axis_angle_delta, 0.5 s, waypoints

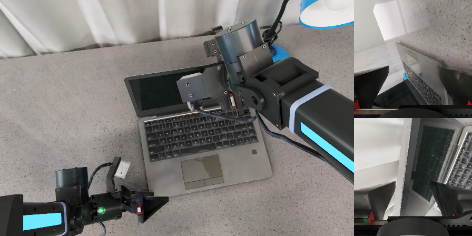R 505 -103 189, 56 8 -83, -81 -15 -56, 62. L 280 75 54, 1 -91 -42, 25 41 -88, 83. Camera 246 34 752, 29 -6 -96, -19 -98 0

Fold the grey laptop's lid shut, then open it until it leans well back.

right position: -1.4 0.2 -0.3; rotation: 0.71 -0.68 0.18 0.7; gripper: 5.1
left position: 0.0 0.7 -1.5; rotation: 0.99 0.05 0.11 4.7; gripper: 8.4
